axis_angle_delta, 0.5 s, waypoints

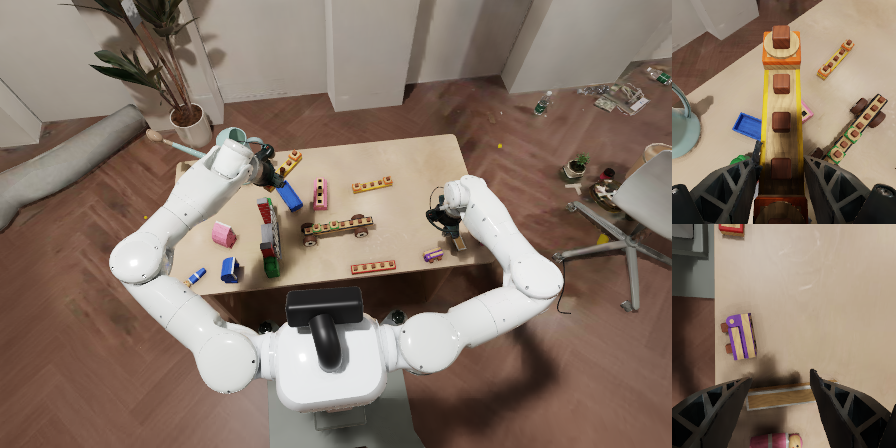R 432 -395 151, 8 2 -100, 99 12 8, 45. L 553 141 314, 38 -32 -87, -63 -78 1, 31. Camera -138 -21 1304, 46 -1 -89, -6 -100 -2

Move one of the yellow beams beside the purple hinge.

right position: 0.0 0.0 -0.1; rotation: 0.83 -0.41 -0.39 0.1; gripper: 4.6
left position: -5.3 -15.9 2.8; rotation: 0.11 0.00 -0.99 4.6; gripper: 0.0
